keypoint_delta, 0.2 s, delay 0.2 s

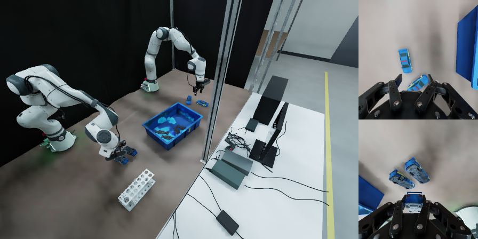R -433 892 700, -16 86 49, -92 5 -39, 49. L 196 873 1369, -1 100 -4, -74 -3 -67, 78. Camera 1020, 0 67 75, 100 0 0

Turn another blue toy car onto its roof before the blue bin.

R509525414410509454499503464 L555567515513505494493498524
